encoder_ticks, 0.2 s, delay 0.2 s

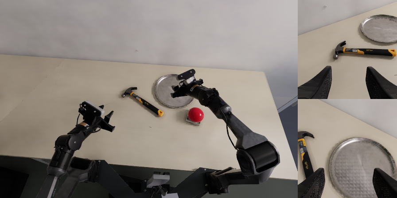R joints 18 89 -66 11 23 -18, 398 -102 247, 66 38 -65, 54 -84 6, 62. L joints -6 36 -27 -31 30 43, 221 224 259, 82 -32 -48, -42 -90 -12, 44. Camera -112 27 959, 50 2 -86, 8 -100 2
2250,3057,1300,2174,2311,1847,62,1982,2459,1743,1697,2387,2532,44

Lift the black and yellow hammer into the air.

2293,3172,1212,2191,2330,1820,61,1962,2532,1682,1639,2412,2613,43
